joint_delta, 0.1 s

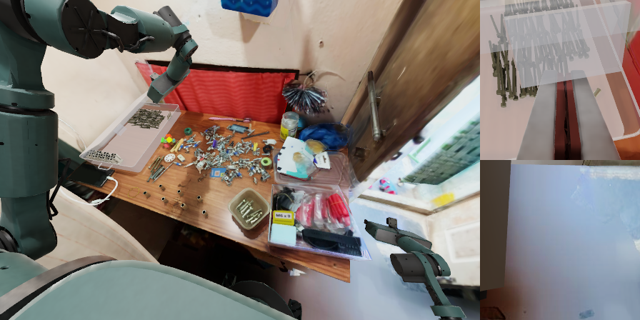R joints 118 -88 72 76 -9 -52 -158, 598 -408 -308, 58 -2 -81, 0 -100 2, 86. L joints -65 101 109 -72 34 -62 87, 693 534 133, 9 77 -63, 99 -11 1, 0. Base. Head 20 55. Camera 257 19 467, 53 27 -80, 32 -94 -10

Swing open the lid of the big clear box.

L465474507506511486542500 B500500500 E499499
